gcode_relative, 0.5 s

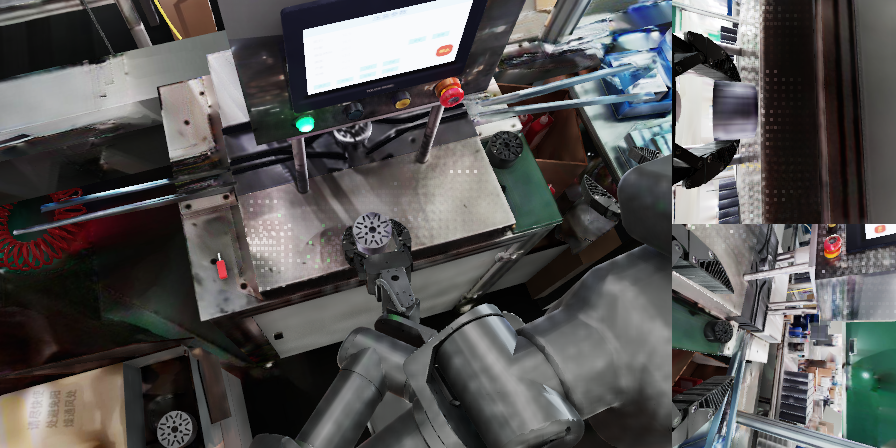R 263 -232 584, 95 14 -26, 15 -99 1, 105. L 354 178 452, 85 -18 -50, 21 98 0, 74. Camera 28 394 1423, 35 -15 -93, -40 -92 0

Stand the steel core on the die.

T2 G91 G1 X26.0 Y-7.0 Z56.4 A-0.1 B-1.3 C0.1 S60.3
